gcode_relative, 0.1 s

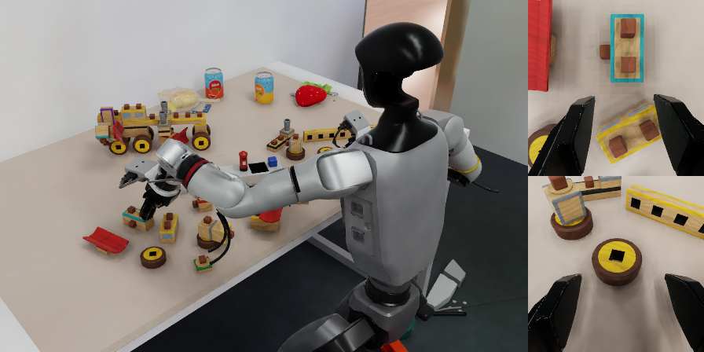R 308 -205 37, 87 3 -49, 3 -100 0, 68. L 363 321 59, 45 18 -87, 39 -92 1, 47. Camera -525 738 754, 65 -54 -54, -64 -77 -1

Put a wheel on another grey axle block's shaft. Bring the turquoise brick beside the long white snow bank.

T1 G91 G1 X0.1 Y0.6 Z-0.2 A0.0 B0.0 C0.0 S67.1
T2 G91 G1 X-0.1 Y-0.4 Z0.5 A0.0 B0.0 C0.0 S46.3
